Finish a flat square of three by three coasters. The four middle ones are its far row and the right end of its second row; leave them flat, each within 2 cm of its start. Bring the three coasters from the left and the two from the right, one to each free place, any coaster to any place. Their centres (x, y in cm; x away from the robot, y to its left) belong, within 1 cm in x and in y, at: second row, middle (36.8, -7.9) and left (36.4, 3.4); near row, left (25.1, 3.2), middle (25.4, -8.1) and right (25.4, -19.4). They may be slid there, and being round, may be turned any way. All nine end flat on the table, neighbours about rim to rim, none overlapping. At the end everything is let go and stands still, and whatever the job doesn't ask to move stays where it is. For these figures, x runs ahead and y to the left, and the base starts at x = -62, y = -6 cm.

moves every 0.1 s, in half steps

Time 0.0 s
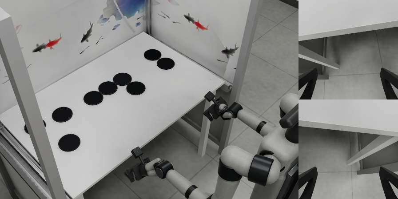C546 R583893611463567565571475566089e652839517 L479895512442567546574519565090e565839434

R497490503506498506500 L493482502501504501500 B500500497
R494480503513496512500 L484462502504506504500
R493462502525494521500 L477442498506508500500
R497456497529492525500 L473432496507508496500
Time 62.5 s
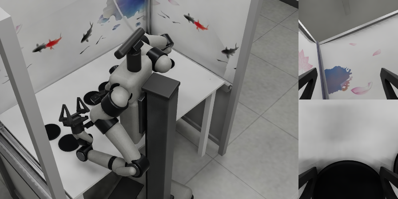C546 R441893609479596480435502576090e518802643 L415801538484414548552534578090e488837479

R537506539504482500500e501434522
R537506548505484497500
R533506548505484497500
R532506547504484498500
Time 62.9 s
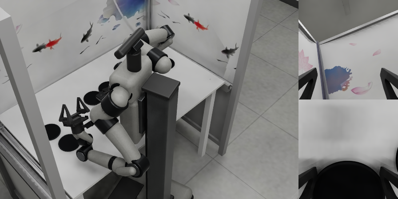C546 R446893615481596478426501567090e519792646 L415801538484414548552534578090e488837479

R531506540504486500500
R522506533504492500500
R519506531504494498500
R519506531504494498500
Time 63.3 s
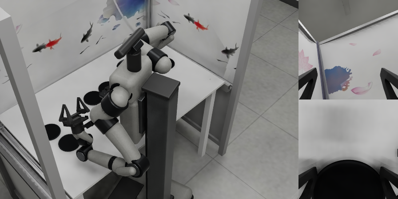C546 R449893618482595476422501562090e520787647 L415801538484414548552534578090e488837479

R521508534505494497500
R516508526505496497500e492480502
R514506526e492480502
R513504529504498500500
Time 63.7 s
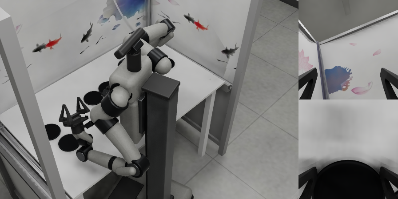C546 R451893620484596476420502560090e520784647 L415801538484414548552534579090e488837479

R510504527
R511504526504498500500
R509502522
R509502520
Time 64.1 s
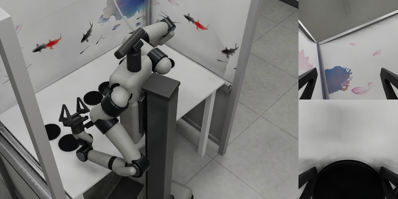C546 R453893622484596476419501559090e520783647 L415801538484414548552534579090e488837479

R505500518
R500500513
R500500513
R499502512
R501502511
R501502511
R499502512
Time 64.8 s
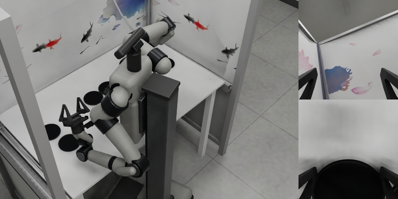C546 R453893623484596476419501559090e520782647 L415801538484414548552534579090e488837479

R498502510
R500502509
R501502506
R501502506
R501502506
R501502506
R503502505
R503502505
R502502504
R502502504
R503502505
R500502504
R502502504
R492492489
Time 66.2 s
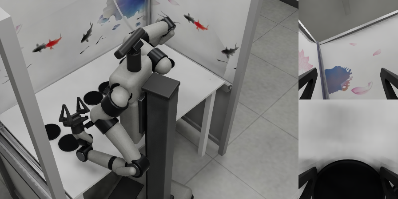C546 R453893623484596477419501559090e520782647 L415801538484414548552534579090e488837479

R481484476
R480482475
R478470462502498499500
R481460460506498494500
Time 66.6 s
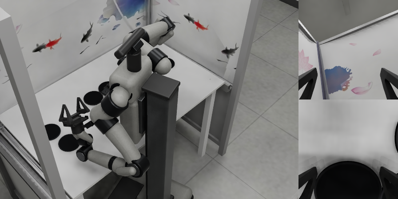C546 R452890623487598483420500560090e519782647 L415801538484414548552534579090e488837479

R481448465508496494500
R486444478508498494500
R493464483e485478501
R492484481e487486500
